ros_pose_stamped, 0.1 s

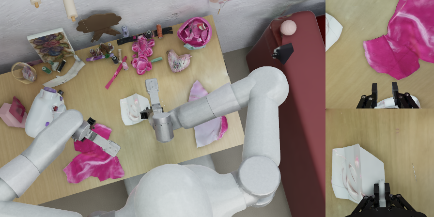R 329 -6 60, 39 10 -91, -7 -99 -14, 8. L 313 228 125, 0 0 -100, -66 75 0, 24. Camera 149 -8 1484, 12 -3 -99, -30 -95 0
right_pose: {position: {x: 0.3293, y: -0.0060, z: 0.0599}, orientation: {x: -0.977, y: 0.047, z: -0.198, w: 0.061}}
right_gripper: {position: 0.0084}
left_pose: {position: {x: 0.3134, y: 0.2278, z: 0.1251}, orientation: {x: -0.351, y: 0.936, z: -0.001, w: 0.001}}
left_gripper: {position: 0.0243}

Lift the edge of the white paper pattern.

right_pose: {position: {x: 0.3302, y: -0.0150, z: 0.0347}, orientation: {x: -0.981, y: 0.040, z: -0.191, w: 0.019}}
right_gripper: {position: 0.0000}
left_pose: {position: {x: 0.3134, y: 0.2279, z: 0.1251}, orientation: {x: -0.351, y: 0.936, z: 0.000, w: 0.001}}
left_gripper: {position: 0.0244}
